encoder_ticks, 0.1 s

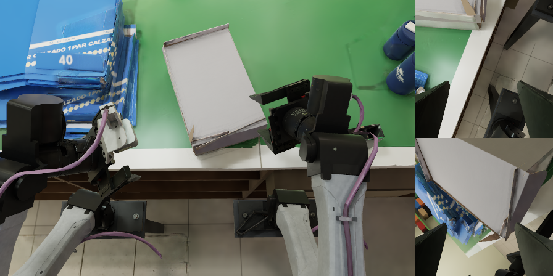R joints -4 44 50 -56 -16 72, 208 -164 199, 63 23 -74, -69 -25 -67, 83. L joints -15 38 59 -75 38 41, 103 113 226, 28 -72 -64, -93 -36 0, 83. Camera -50 -43 796, 32 0 -95, -1 -100 0
2002,2546,2614,1406,1861,2865,83,1877,2485,2723,1193,2484,2517,83

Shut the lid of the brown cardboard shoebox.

1979,2546,2647,1396,1825,2834,84,1877,2485,2723,1193,2484,2517,84
